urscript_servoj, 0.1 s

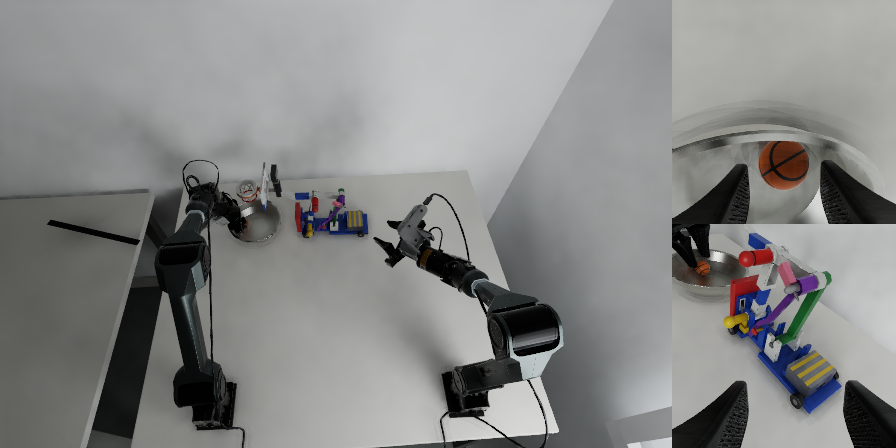R joints 7 86 -34 -62 -38 28, 360 -137 180, 69 61 -39, 71 -67 22, 56. L joints 4 131 -103 -10 51 -106, 516 291 49, 28 -13 -95, 88 43 19, 42. Camera -187 15 1029, 57 -2 -82, -4 -100 -1
servoj([0.1202, 1.4962, -0.5861, -1.0781, -0.6629, 0.4878]) # right
rq_move(103) # right
servoj([0.0627, 2.2879, -1.7890, -0.1757, 0.8817, -1.8562]) # left
rq_move(140) # left

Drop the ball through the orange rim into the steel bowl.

rq_move(101) # right
servoj([0.0581, 2.3112, -1.7960, -0.1795, 0.8633, -1.8496]) # left
